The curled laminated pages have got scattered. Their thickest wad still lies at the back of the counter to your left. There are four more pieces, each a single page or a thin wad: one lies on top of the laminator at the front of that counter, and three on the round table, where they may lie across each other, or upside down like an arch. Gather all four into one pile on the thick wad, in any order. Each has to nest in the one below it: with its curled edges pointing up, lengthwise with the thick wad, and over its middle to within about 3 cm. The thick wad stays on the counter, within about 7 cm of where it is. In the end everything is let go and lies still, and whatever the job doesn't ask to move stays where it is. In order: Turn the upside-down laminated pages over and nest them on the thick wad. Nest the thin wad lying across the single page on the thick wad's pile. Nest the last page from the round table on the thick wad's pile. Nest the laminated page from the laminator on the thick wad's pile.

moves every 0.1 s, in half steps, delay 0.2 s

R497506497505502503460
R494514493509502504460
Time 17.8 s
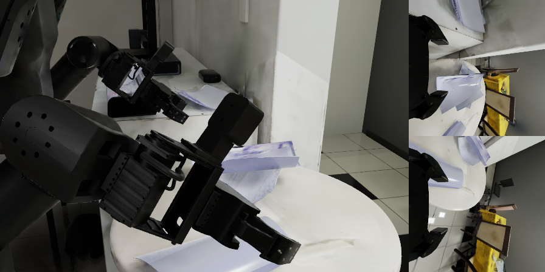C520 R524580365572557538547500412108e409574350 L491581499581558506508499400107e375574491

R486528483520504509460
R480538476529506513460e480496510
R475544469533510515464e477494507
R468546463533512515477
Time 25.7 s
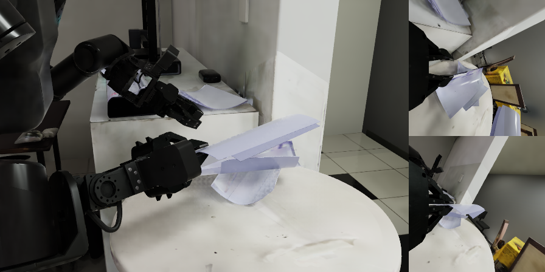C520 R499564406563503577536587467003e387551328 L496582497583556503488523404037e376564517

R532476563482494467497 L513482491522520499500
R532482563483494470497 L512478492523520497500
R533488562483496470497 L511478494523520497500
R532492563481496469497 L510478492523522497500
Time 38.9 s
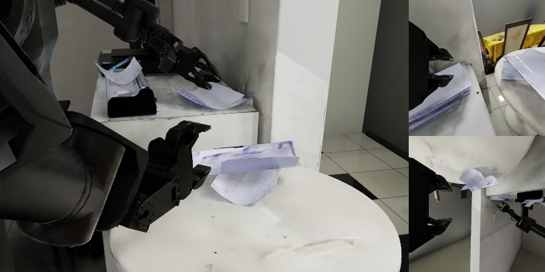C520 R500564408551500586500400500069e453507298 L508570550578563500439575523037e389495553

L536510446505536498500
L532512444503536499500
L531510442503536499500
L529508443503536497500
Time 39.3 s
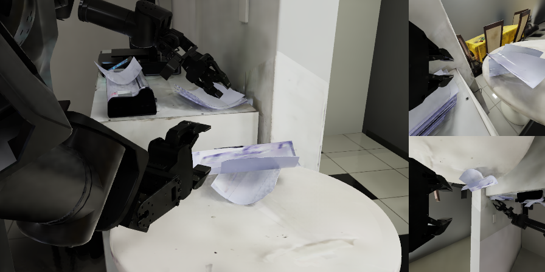C520 R500564408551500586500400500069e453507298 L515574538574565480447573543037e394509554

L525508441503536497500
L522512442503536497500
L521516439503538499500
L518518438504538500500
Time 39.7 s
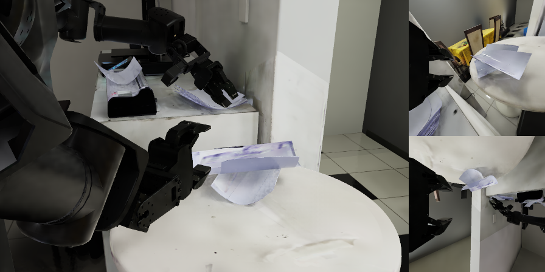C520 R500564408551500586500400500069e453507298 L519578525565566463462571559037e404525552

L518516438504538500500
L515518439503536499500
L514516445503532499500
L510510463503522499500
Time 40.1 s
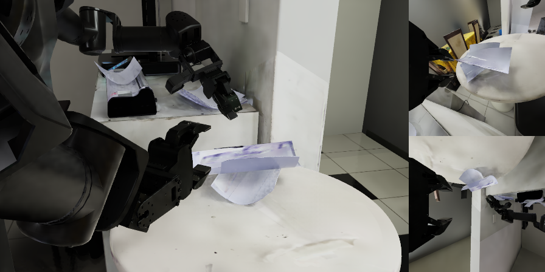C520 R500564408551500586500400500069e453507298 L521584512552568449480568570037e418532547

L509508471501518498500
L505512474500518500500
L504510471502516501500
L506506478502512501500
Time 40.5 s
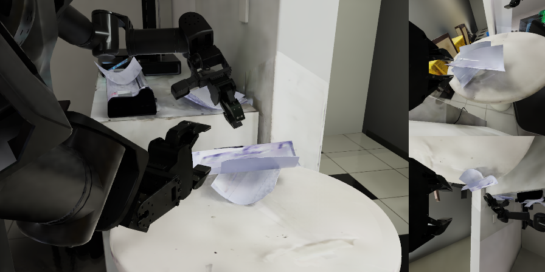C520 R500564408551500586500400500069e453507298 L523588505542569442492567574037e427534543

L504504482500510500500
L504504486500508500500
L503502488500508500500
L503502488500508500500
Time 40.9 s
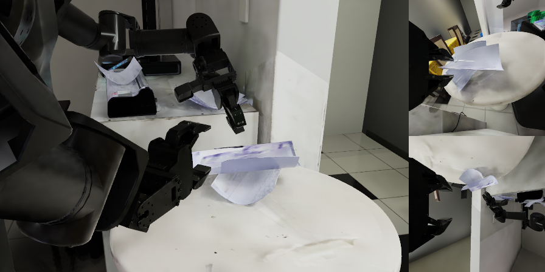C520 R500564408551500586500400500069e453507298 L523590501537570440498566575037e432535541

L501504487500508500500
L502504486500508500500
L502500490
L502498496e502488505
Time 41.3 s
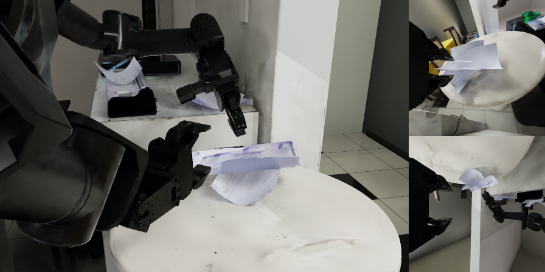C520 R500564408551500586500400500069e453507298 L524591498533571438502565576037e435534540

Le497488507
hold
L502494496
L502494496
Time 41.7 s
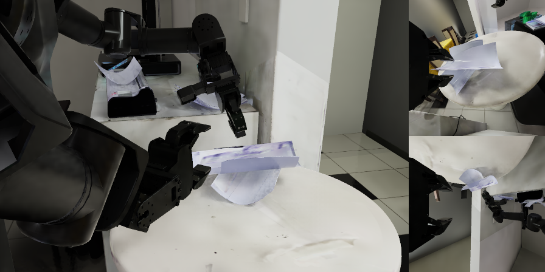C520 R500564408551500586500400500069e453507298 L524592498532571438503565576037e436533540

L501496498
hold
hold
hold
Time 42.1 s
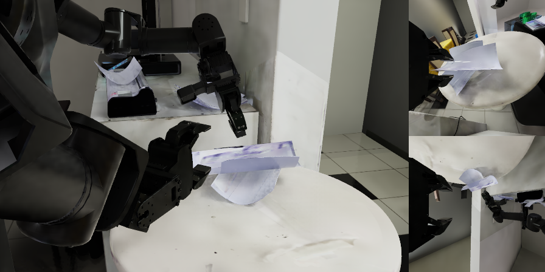C520 R500564408551500586500400500069e453507298 L524591498532571437503565576037e436533540

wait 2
L503506493
L506512487
L510528474
L514540469500500500500
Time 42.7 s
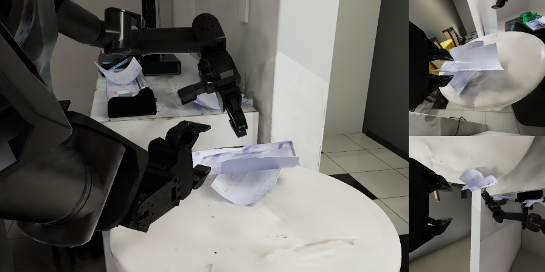C520 R500564408551500586500400500069e453507298 L524591497533570437504566575037e437533539

L513542466
L512538470
L507526481499500502463
L502516490499500502463
